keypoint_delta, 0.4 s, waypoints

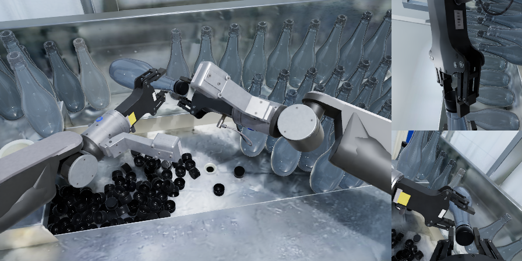R -27 448 484, -76 23 61, 45 -49 75, 31. L -72 465 525, 54 2 84, 13 99 -11, 36. Camera 746, 0 77 64, 100 0 0

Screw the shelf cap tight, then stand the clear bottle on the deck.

R500502501495468509505532495 L500500501495464503505536495
